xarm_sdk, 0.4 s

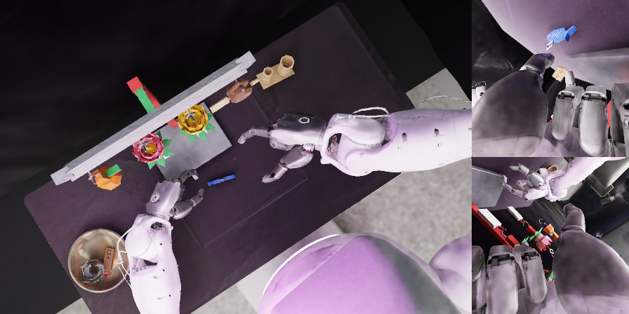R 393 -54 291, -1 74 -67, -99 8 11, 88, tips -66 -43 197, -64 -149 197, -27 -77 97, -7 -80 91, 11 -88 81. L 439 112 75, -16 -67 -72, 98 -21 -2, 31, tips -50 75 194, -48 114 194, -27 77 97, -6 80 92, 12 87 83. Camera 379 24 1045, 6 -5 -100, -58 -81 0
right.set_servo_cartesian([392.9, -54.0, 291.4, 170.5, 47.3, -101.8])
right.set_gripper_position(794)
right.move_thumb(-66.4, -43.3, 196.8)
right.move_index(-64.1, -148.8, 197.1)
right.move_middle(-27.0, -77.2, 96.7)
right.move_ring(-6.7, -79.9, 90.8)
right.move_little(11.1, -87.8, 80.9)
left.set_servo_cartesian([438.8, 111.9, 74.6, -178.4, 43.7, 78.9])
left.set_gripper_position(272)
left.move_thumb(-49.6, 74.7, 193.8)
left.move_index(-47.9, 113.8, 193.8)
left.move_middle(-27.2, 77.1, 97.1)
left.move_ring(-6.4, 80.3, 92.3)
left.move_little(12.0, 87.4, 83.2)

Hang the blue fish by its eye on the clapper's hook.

right.set_servo_cartesian([393.0, -54.0, 291.4, 170.4, 47.4, -101.9])
right.set_gripper_position(810)
right.move_thumb(-66.2, -43.8, 196.9)
right.move_index(-63.7, -148.0, 197.3)
right.move_middle(-27.1, -77.3, 96.5)
right.move_ring(-6.6, -79.8, 90.9)
left.set_servo_cartesian([433.1, 102.9, 65.5, -179.6, 38.5, 75.8])
left.set_gripper_position(298)
left.move_thumb(-49.5, 74.8, 193.8)
left.move_index(-47.9, 113.7, 193.7)
left.move_ring(-6.5, 80.3, 92.2)
